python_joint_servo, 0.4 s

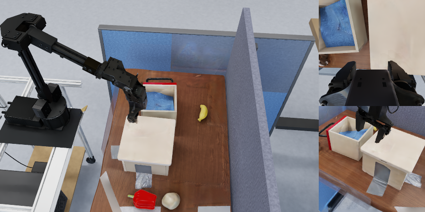R joints -7 -1 21 12 71 -11, 278 -5 143, -1 18 -98, 0 -98 -18, 55. Camera 430 -474 834, -10 58 -81, 99 16 -1
arm.servo_j([-0.131, -0.023, 0.371, 0.209, 1.244, -0.198])
arm.gripper.move(0.055)

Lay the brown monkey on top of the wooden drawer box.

arm.servo_j([0.045, -0.093, 0.426, 0.180, 1.220, -0.006])
arm.gripper.move(0.056)
